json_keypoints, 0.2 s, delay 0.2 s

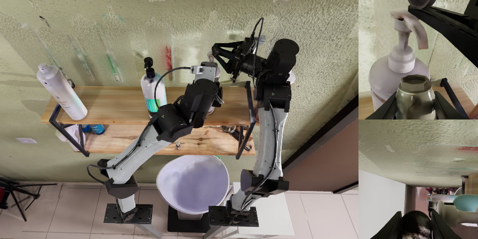R 370 -113 593, 51 86 7, 7 4 -100, 27. L 320 -98 515, 93 -32 -19, -29 -94 16, 32. Camera -144 -17 990, 55 3 -83, 2 -100 -2
{"right": {"points": [309.1, -215.7, 585.1, 368.8, -113.7, 616.2, 372.0, -112.0, 569.5]}, "left": {"points": [209.0, -59.6, 538.5, 312.8, -122.3, 519.6, 327.8, -73.7, 511.2]}}

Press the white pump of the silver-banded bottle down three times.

{"right": {"points": [312.0, -218.7, 585.1, 371.7, -117.7, 617.5, 372.8, -113.6, 577.4]}, "left": {"points": [208.0, -57.7, 539.7, 312.5, -118.3, 521.2, 326.0, -75.7, 513.5]}}
